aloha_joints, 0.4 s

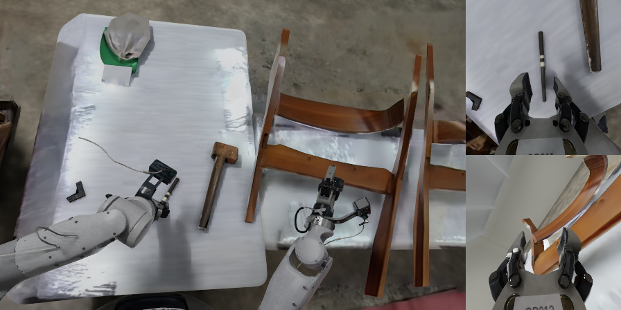R joints -91 -94 122 -113 -36 2 17, 491 -467 202, 92 -35 15, -8 -57 -82, 66. L joints 48 -61 -29 -114 46 37 -76, 418 35 80, 46 -25 -85, -48 -88 0, 44. Camera 148 8 951, 44 -20 -88, -2 -98 21
[0.833, -1.070, -0.502, -1.984, 0.809, 0.652, -1.318, 0.35, -1.588, -1.633, 2.137, -1.977, -0.634, 0.026, 0.301, 0.52]

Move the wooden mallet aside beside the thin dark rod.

[0.788, -1.050, -0.485, -2.012, 0.785, 0.676, -1.338, 0.35, -1.576, -1.645, 2.153, -1.970, -0.612, 0.031, 0.290, 0.51]
